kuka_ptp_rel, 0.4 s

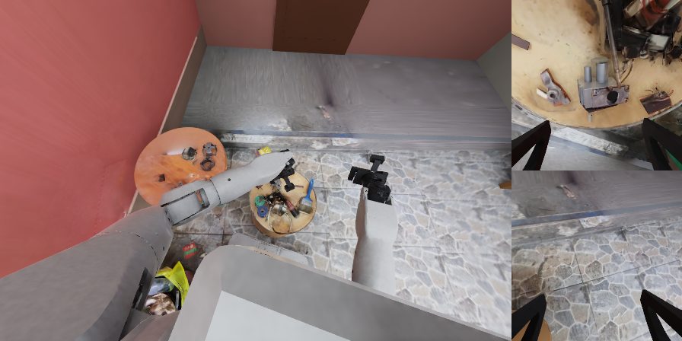R joints 6 -8 -1 97 1 -41 -1, 590 -297 223, 77 -11 -63, -1 -99 15, 89. L joints 22 22 -53 -77 -62 -7 77, 497 67 94, 1 3 -100, -66 75 1, 87. Torso joints -353. Base. Head 18 66. Camera 140 78 940, 39 12 -91, 30 -95 0

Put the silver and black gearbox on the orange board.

L: PTP_REL {A1 -0.34, A2 1.33, A3 0.20, A4 -0.18, A5 1.71, A6 -3.35, A7 -1.23}
L: GRIP(87.2)
SET_base({forward 0.0, left 0.0, turn_left 0.05})
